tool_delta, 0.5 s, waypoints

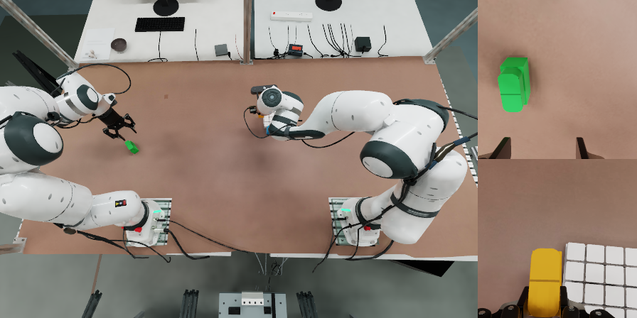R 103 930 573, -1 91 41, 100 -2 8, 31. L -590 919 434, 24 93 -27, 78 -2 62, 65. Camera 1054, -2 95 31, 100 2 0

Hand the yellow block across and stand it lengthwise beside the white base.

R491502527499501507469 L530457512502502499499
